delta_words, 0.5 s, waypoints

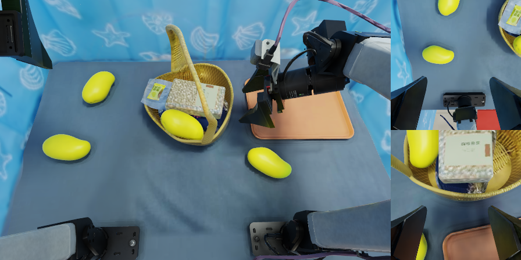R 124 437 257, -85 52 11, 18 8 98, 86. L -270 245 218, 1 88 47, 100 -2 2, 87. Camera 558, 1 92 39, 100 -1 0

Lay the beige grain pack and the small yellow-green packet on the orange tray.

R left 44 up 9 away 34 tipaway 7 tipleft 5 open 1 L right 0
